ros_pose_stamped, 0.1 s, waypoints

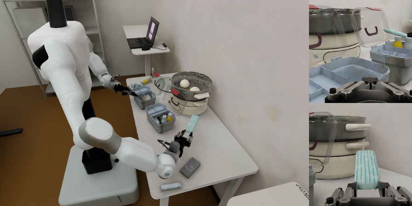R 605 -289 98, 66 73 -16, 75 -66 3, 37. L 354 147 98, 79 -58 -19, -59 -81 0, 0. Camera 268 -931 822, 16 79 -59, 98 -20 0
right_pose: {position: {x: 0.6050, y: -0.2888, z: 0.0984}, orientation: {x: -0.690, y: -0.319, z: -0.597, w: 0.256}}
right_gripper: {position: 0.0374}
left_pose: {position: {x: 0.3541, y: 0.1467, z: 0.0978}, orientation: {x: 0.733, y: -0.241, z: 0.605, w: 0.196}}
left_gripper: {position: 0.0000}

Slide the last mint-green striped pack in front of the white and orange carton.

right_pose: {position: {x: 0.5168, y: -0.2707, z: 0.1584}, orientation: {x: -0.629, y: -0.423, z: -0.586, w: 0.288}}
right_gripper: {position: 0.0241}
left_pose: {position: {x: 0.3539, y: 0.1470, z: 0.0958}, orientation: {x: 0.736, y: -0.242, z: 0.602, w: 0.193}}
